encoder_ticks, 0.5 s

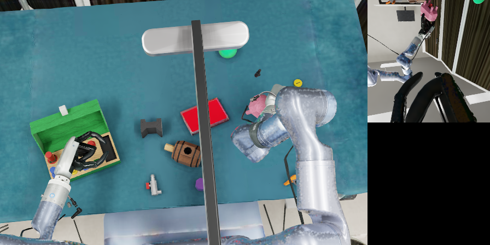R joints 93 -76 -6 -105 48 73 -28, 412 -264 111, 8 24 -97, 85 -52 -6, 60, tips -12 87 128, -24 136 147, -25 78 85, -39 80 71, -56 81 63. L joints -18 -76 2 -100 85 73 -41, 323 200 175, 20 -96 18, 98 20 0, 21, tips 30 94 118, 54 116 139, 40 78 77, 54 79 64, 69 81 54. Camera -60 29 1331, 35 -3 -94, -9 -100 0
3109,1186,1980,854,2595,2877,1735,60,-12,87,128,-24,136,147,-25,78,85,-39,80,71,-56,81,63,1838,1180,2070,913,3016,2882,1578,21,30,94,118,54,116,139,40,78,77,54,79,64,69,81,54

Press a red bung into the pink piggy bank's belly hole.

3140,1122,1968,1006,2748,2897,1550,14,-12,87,129,-24,136,147,-24,78,85,-39,80,71,-56,81,63,1838,1180,2070,913,3016,2882,1578,28,29,95,117,54,116,139,40,78,77,54,79,64,69,81,54
